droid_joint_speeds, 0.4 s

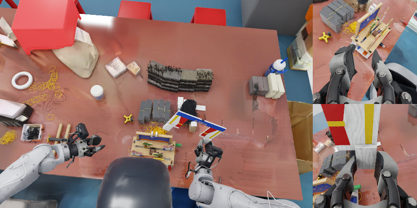R joints -17 -21 -27 -127 36 39 -71, 428 -272 265, 98 -9 -16, -14 -93 -34, 33. L joints 49 0 -26 -115 14 -30 1, 369 218 296, 44 -80 -41, -79 -56 24, 27. Camera 58 -50 1396, 44 2 -90, 8 -100 1

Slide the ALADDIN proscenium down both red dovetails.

[-0.19, -0.18, 0.08, 0.11, -0.33, 0.15, -0.07, 1.00, -0.22, -0.07, -0.21, -0.25, -0.15, 0.17, -0.59, 0.78]
